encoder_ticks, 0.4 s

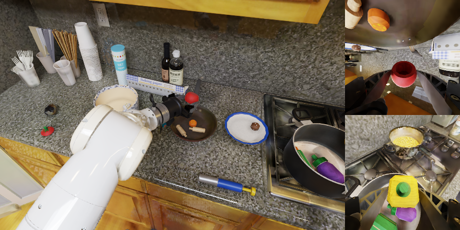R joints 42 -36 -41 -78 163 24 -72, 558 -495 186, 39 -44 -81, -75 -67 0, 58. L joints -20 -105 111 -74 -26 40 48, 717 43 113, 83 -53 -18, 54 84 0, 59. Camera 87 -15 668, 68 15 -72, 21 -98 0
2525,1639,1587,1158,3898,2322,1230,58,1822,848,3314,1205,1747,2500,2592,59

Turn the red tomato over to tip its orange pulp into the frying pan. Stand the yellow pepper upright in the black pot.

2496,1637,1579,1161,3891,2300,1254,17,1798,925,3204,1199,1679,2340,2625,18
